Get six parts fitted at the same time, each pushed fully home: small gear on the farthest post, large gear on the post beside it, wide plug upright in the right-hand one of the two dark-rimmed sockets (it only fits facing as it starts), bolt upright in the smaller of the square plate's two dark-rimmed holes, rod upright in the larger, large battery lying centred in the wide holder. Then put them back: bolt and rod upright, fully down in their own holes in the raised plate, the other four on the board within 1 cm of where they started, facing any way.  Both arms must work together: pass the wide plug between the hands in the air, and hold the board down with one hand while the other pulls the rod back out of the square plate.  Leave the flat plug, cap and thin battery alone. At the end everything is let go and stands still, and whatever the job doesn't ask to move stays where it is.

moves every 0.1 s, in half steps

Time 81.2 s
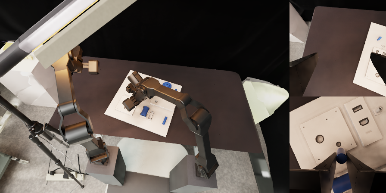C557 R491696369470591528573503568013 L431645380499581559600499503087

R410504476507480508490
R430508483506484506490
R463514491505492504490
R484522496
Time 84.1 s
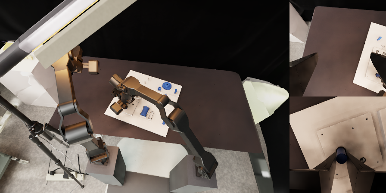C557 R478703367483597516566500575013 L431645380499581559600499503087

hold
hold
R502502499499500498515
R502502499499500498515
R500502500500500500514
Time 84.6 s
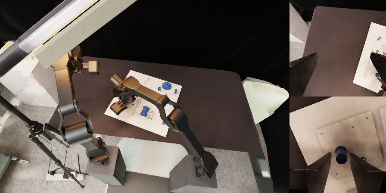C557 R478704366484597515566499575028 L431645380499581559600499503087

hold
R501478502
R503460501
R523438508501506502500
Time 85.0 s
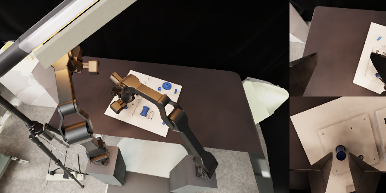C557 R478700367483597516566499575026 L431645380499581559600499503087

R539424512502510503500
R579446528505518504500
R604480537507526505500
R621506546507530505500
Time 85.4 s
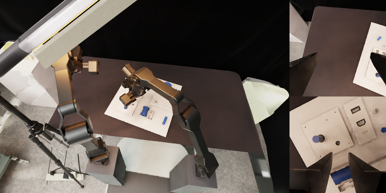C557 R496690373483596521576499565026 L431645380499581559600499503087

R626514547507530505500
R628514546508530507500
R629516548508532507500
R623514545508530507500
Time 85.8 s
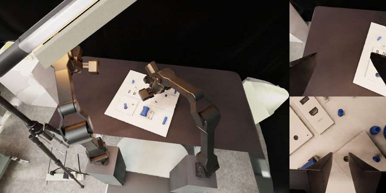C557 R518693380485594530587499549026 L431645380499581559600499503087

R620512544508528507500
R597516536506524506500
R579522528504518502500
R541526515503510501500
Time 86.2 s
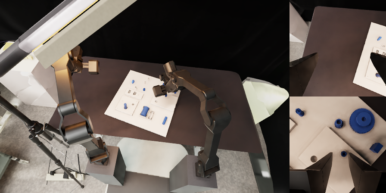C557 R540696388488592536595500532026 L431645380499581559600499503087

R515528505
R501518502
R500506500
hold
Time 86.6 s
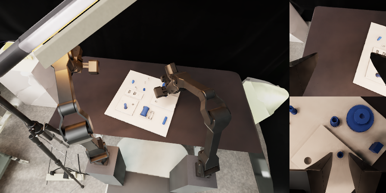C557 R541699388488592537595500531026 L431645380499581559600499503087

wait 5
R501510502
R499518503
R498528501
R497534499
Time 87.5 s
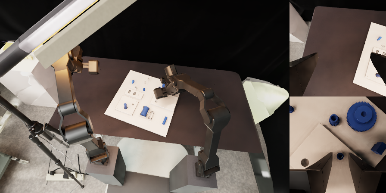C557 R541703388488592537595500531026 L431645380499581559600499503087

R497528499
R500520500
R500508500499500503475
R499504498498498501475
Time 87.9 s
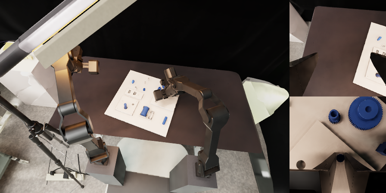C557 R541707388487592537595501532011 L431645380499581559600499503087

R498500501500500500488
R500502500500500500492
R500502500500500500492
R500500500500500500492
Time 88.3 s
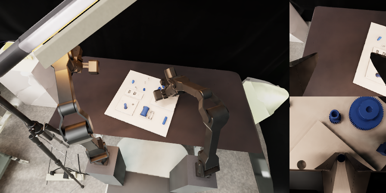C557 R540707388487592537595501532010 L431645380499581559600499503087

R500488500
R500476500
R497464499
R497456499
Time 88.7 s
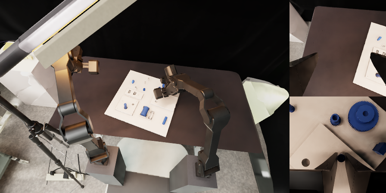C557 R540702388487592536595501532009 L431645380499581559600499503087

R472470491497492499492
R444486484495486499492
R408500472491478496492
R385502465489474493492
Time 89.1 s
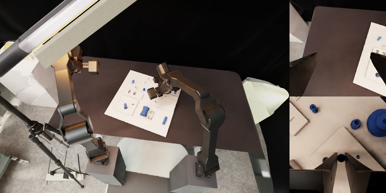C557 R527699385485594530591501542009 L431645380499581559600499503087

R373500460487470494492
R373500460485470495492
R379502462487470494492
R380502461487472494492
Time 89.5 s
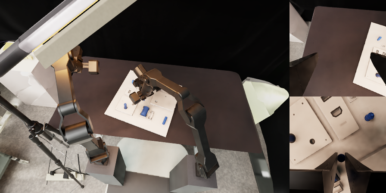C557 R502699377484597518580502559009 L431645380499581559600499503087

R403504468490476494492
R423506475492482498492
R459516489497490499492
R481524495
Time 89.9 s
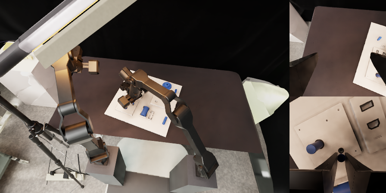C557 R489702373484598512574504568009 L431645380499581559600499503087

R495518499
R500506500
hold
hold
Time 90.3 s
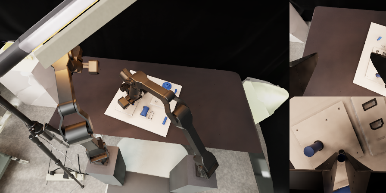C557 R489704373484598512573504568009 L431645380499581559600499503087

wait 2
R498504501
R499506503
R499508503
R500508500
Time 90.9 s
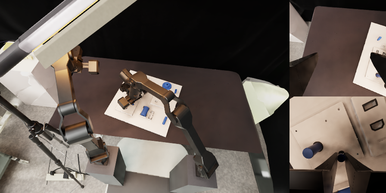C557 R488704373484598512573504568009 L431645380499581559600499503087

R498504501
R498504504
R496504505
R495504503
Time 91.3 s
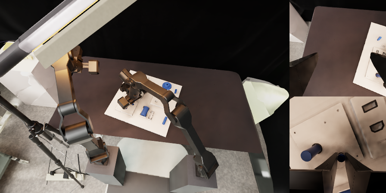C557 R488705374484598512574503568009 L431645380499581559600499503087

R500502500507500508492
R503502498516500516492
R501500497521500520492
R502504496517500518492
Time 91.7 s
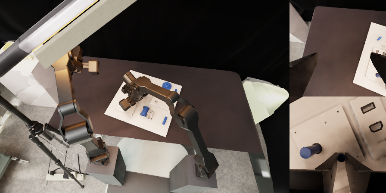C557 R488706373475594522573504568009 L431645380499581559600499503087

R502506496512500514492
R502504499507498508492
R499506498
R500508500
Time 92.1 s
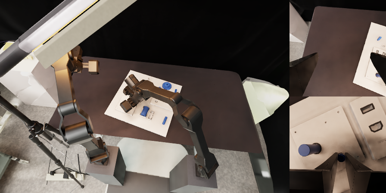C557 R489707373471592526573504568009 L431645380499581559600499503087

R500508500
R500504500
R499504498
R499504498
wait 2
R500504500
R502506499
hold
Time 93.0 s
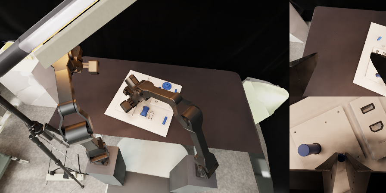C557 R489707373470592526573504568009 L431645380499581559600499503087

hold
hold
R500502500499500498515
R500504500499500498515
R500504500499500498514
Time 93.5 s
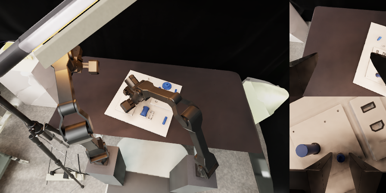C557 R489708373471592525573504568025 L431645380499581559600499503087

hold
R500482500
R503464501
R525448516504508502521
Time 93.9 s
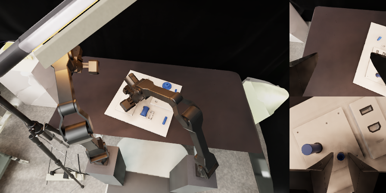C557 R489703373471592526573504568029 L431645380499581559600499503087

R546444531506512503521
R579464556508522502509
R598484570509526504500
R611498577511530503500
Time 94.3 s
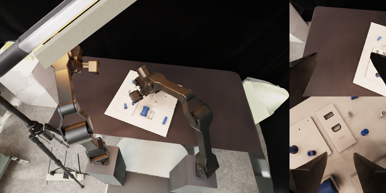C557 R506697385473590535583502556043 L431645380499581559600499503087

R612496578512530505500
R610494579512530505500
R610494579512530505500
R608494576511528503500
